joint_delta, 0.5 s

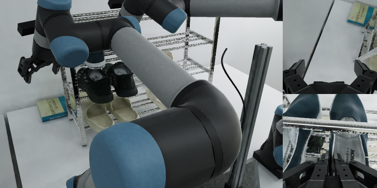R joints -136 -83 87 -126 -110 32, 429 196 427, 59 10 -80, 13 -99 -2, 5. L joints -176 -129 122 -111 -82 -14, 311 493 401, 46 18 -87, 36 -93 0, 85. Camera -544 555 787, 79 -37 -49, -42 -91 0

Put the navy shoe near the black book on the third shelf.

R496498524466506482520 L500500500500500500501
